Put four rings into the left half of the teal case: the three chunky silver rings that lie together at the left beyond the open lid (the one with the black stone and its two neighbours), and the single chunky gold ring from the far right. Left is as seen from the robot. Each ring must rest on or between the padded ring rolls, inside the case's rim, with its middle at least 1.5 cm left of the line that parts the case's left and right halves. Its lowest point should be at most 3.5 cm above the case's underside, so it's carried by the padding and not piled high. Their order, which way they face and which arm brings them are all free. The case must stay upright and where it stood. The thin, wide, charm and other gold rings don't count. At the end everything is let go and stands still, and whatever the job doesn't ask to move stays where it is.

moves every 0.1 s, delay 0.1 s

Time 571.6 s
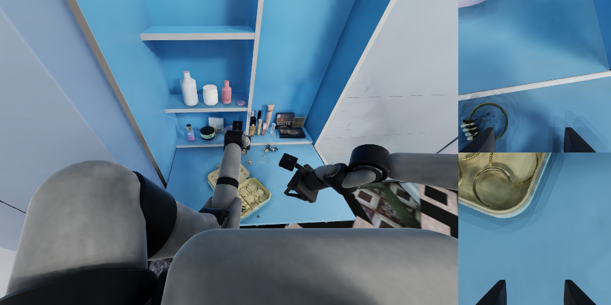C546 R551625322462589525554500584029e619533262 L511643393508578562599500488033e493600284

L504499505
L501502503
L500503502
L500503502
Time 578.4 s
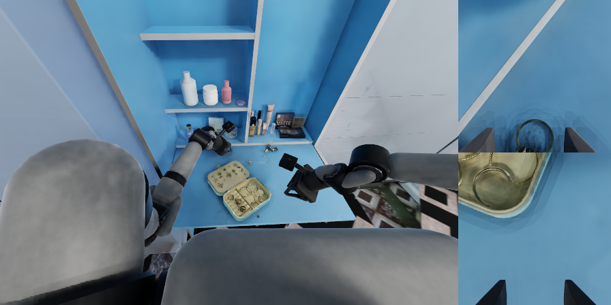C546 R551625322462589525554500584029e619533262 L503642390553574541562499421033e455595286

L502505501
L502504501
L502503501
L501503500
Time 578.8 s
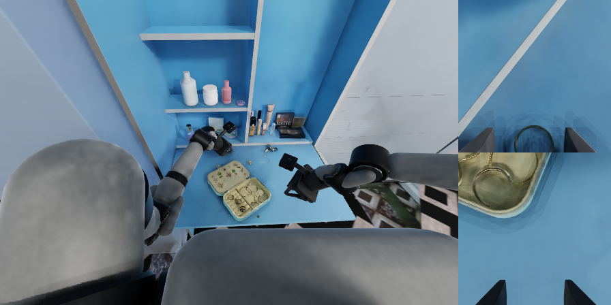C546 R551625322462589525554500584029e619533262 L504643391553574541562499421033e456595287

L501503500500499501476
L500503500500499501476
L501503499499500500488
L500504498
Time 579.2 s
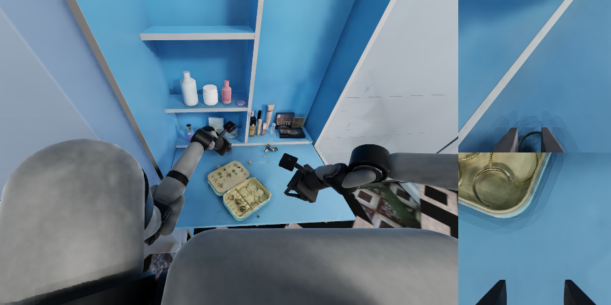C546 R551625322462589525554500584029e619533262 L504643391553574542562500422011e457595287

L500503498
L500503498
L500502498
L500502499
L500502499
L500502499
L499502499
L500502499
L499502499
L499502499
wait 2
L500501499500500500519
L500501499500500500519
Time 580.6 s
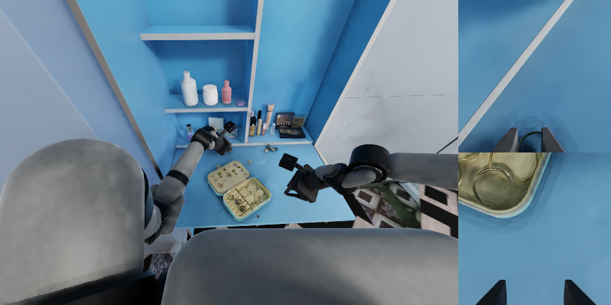C546 R551625322462589525554500584029e619533262 L504643391553574541562500421014e457595287

L500500499500500500512
hold
L501502500
L501504500
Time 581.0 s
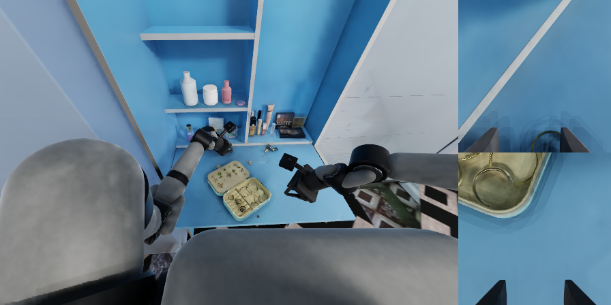C546 R551625322462589525554500584029e619533262 L504643391553574541562500422029e457595287

L500504500500500500480
L499504499500500500480
L498504499500500501490
L498503499
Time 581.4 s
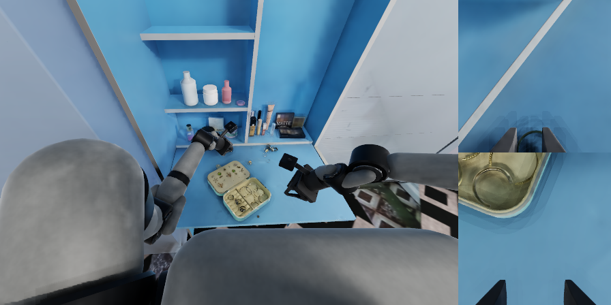C546 R551625322462589525554500584029e619533262 L506643391554574541561499421012e457595287

L498503499
L498502499
L498502499
L498503500
L498502499
L498502499
L498489495
L498475491499500501500
L499463479499502502500
L502455470500503503500
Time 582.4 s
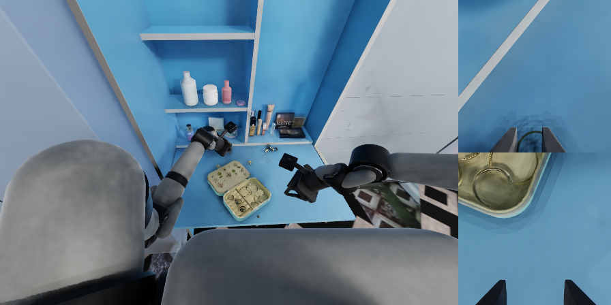C546 R551625322462589525554500584029e619533262 L504639387551576539562499422012e454595285

L503469465500503503500
L500489463499503503500
L499497462498502502500
L499495478
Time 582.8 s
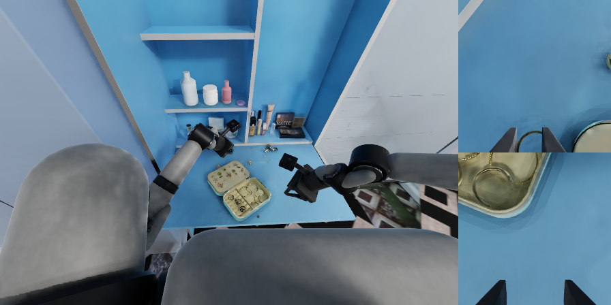C546 R551625322462589525554500584029e619533262 L505630373549579536559500420012e447596279

L501494480500502501500
L501495472500502503500
L502495465500502503500
L500496478
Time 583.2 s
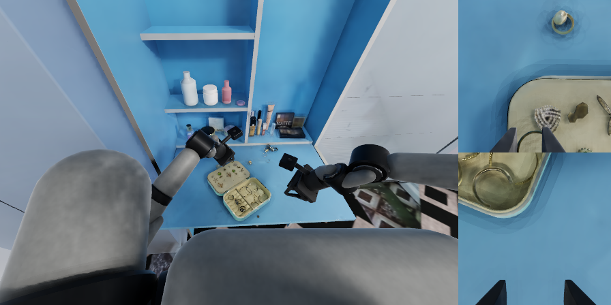C546 R551625322462589525554500584029e619533262 L506630361548581533558499418012e442597274

L499496479500501502500
L500495472500502502500
L502495466500502502500
L500497478
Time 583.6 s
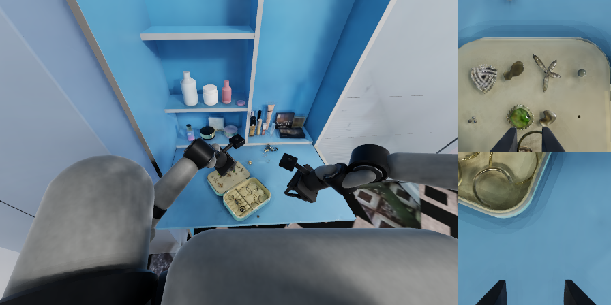C546 R551625322462589525554500584029e619533262 L506630349547583530556499417012e438597268

L500496478501501502500e487493493
L500494473501502503500e482488493
L501495465499503503500
L499496480
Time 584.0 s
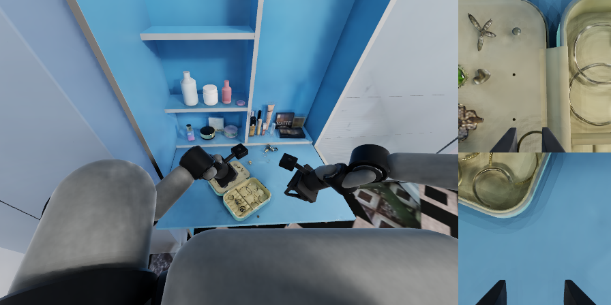C546 R551625322462589525554500584029e619533262 L507631337545585527555498416012e433594264

L497494483502502503500
L500493477502502502500
L498496474500502503500
L495499485502501504500
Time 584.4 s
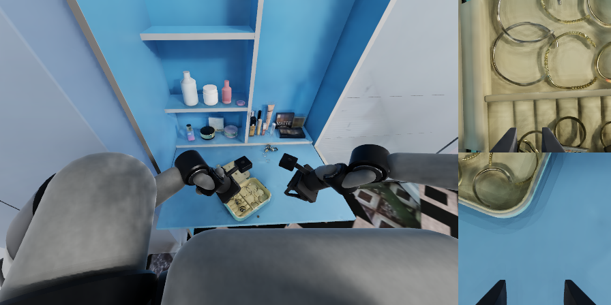C546 R551625322462589525554500584029e619533262 L508632324543587523553496415012e424583265

L500500487502502502500
L501500488501502502500
L500497494
L501498499
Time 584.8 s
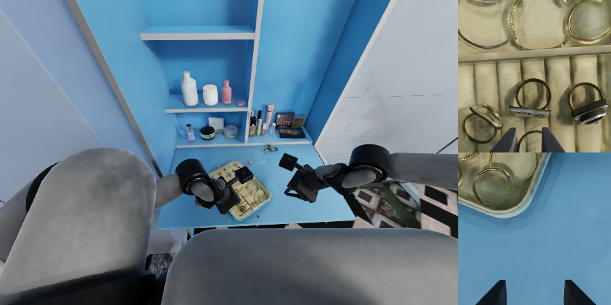C546 R551625322462589525554500584029e619533262 L507634317540589522551498414012e421577266

L501501501
L502502502
L501503501e498492505
L501503500500500500500e498490506
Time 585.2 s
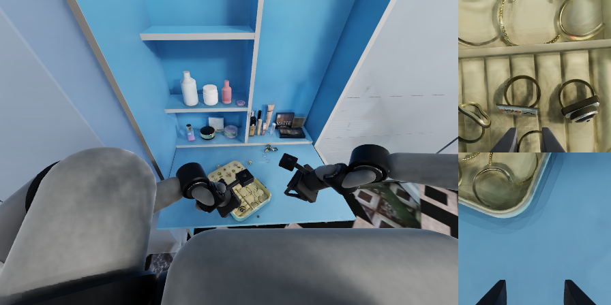C546 R551625322462589525554500584029e619533262 L507636315540589522550499414012e421576266

L497502505
L497503506
L499501504502500500509
L501498504502500499509
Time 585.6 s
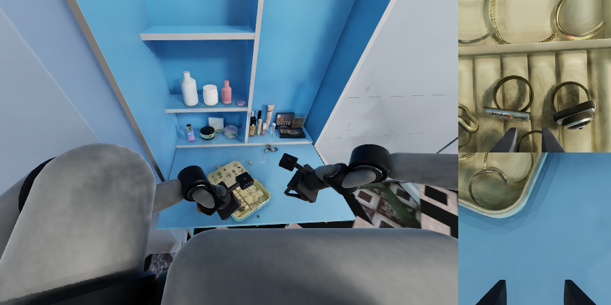C546 R551625322462589525554500584029e619533262 L507638315540589522551499414013e420575267

L500498504501500499506e499493505
L500497503e499493505
L498496505
L499497504
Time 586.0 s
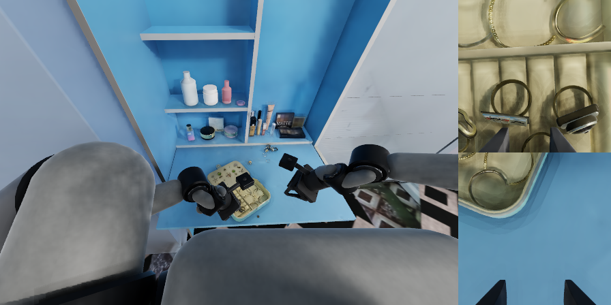C546 R551625322462589525554500584029e619533262 L508638315540589522550498414019e420574267

L500497503
L500497503
L500498503
L500498502
hold
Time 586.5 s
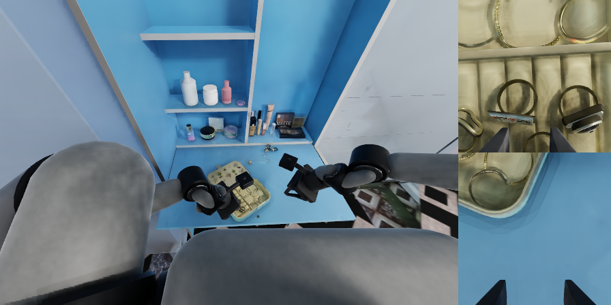C546 R551625322462589525554500584029e619533262 L507638316540589523550499414019e420573267

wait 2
L500487500
L499475499
L493463498
L487459494
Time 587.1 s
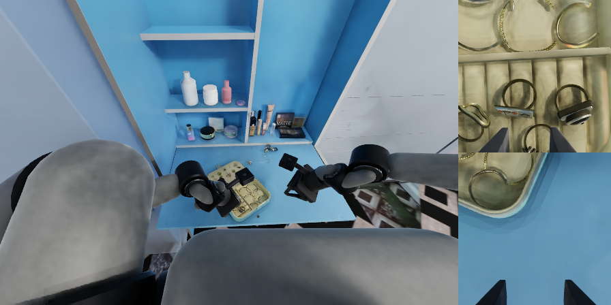C546 R551625322462589525554500584029e619533262 L507632315541589522551498414019e419568268

L484464494
L483469499503500502500
L488480498
L493486498
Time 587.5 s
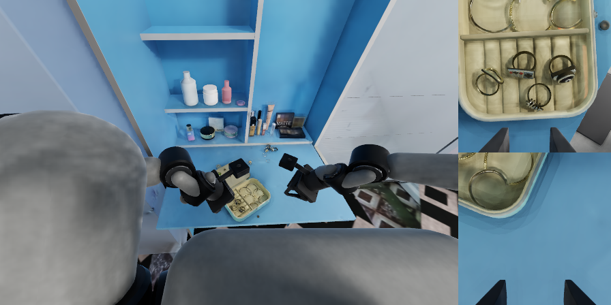C546 R551625322462589525554500584029e619533262 L501619313540589524551500414019e415546269

L499494497
L501498498
L502500497
L502501497
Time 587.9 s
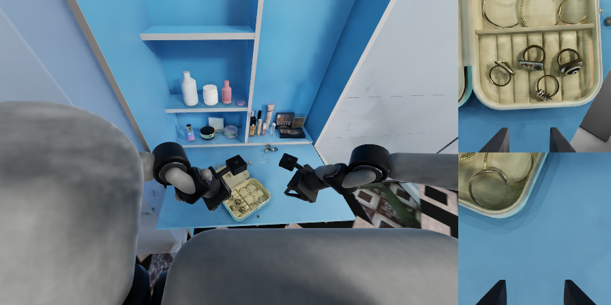C546 R551625322462589525554500584029e619533262 L500616313539589525551501414019e414540268

L502501497
L502500497
L501500497
L501500498
hold
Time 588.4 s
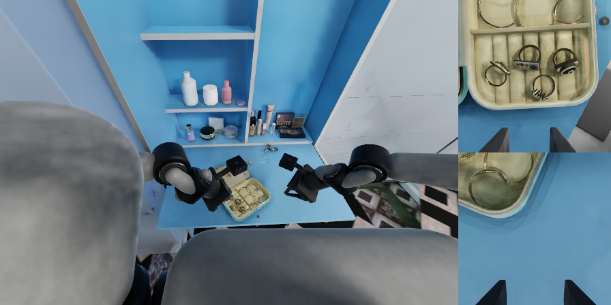C546 R551625322462589525554500584029e619533262 L500616312540589524551500414019e414540268

hold
hold
hold
hold
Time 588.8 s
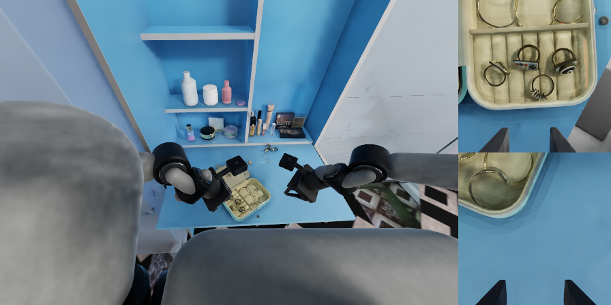C546 R551625322462589525554500584029e619533262 L500616312540589523551500414019e414540268

hold
hold
hold
hold
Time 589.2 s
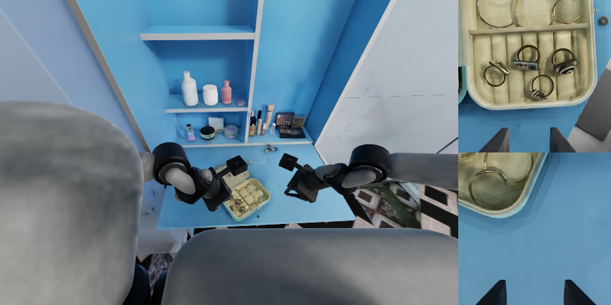C546 R551625322462589525554500584029e619533262 L500616312540589523551500414019e414540268

hold
hold
hold
hold
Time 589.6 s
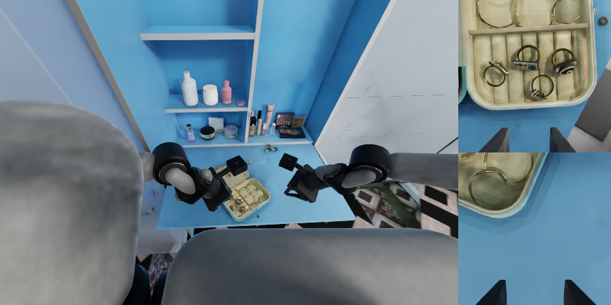C546 R551625322462589525554500584029e619533262 L500616312540589523551500414019e414540268

done
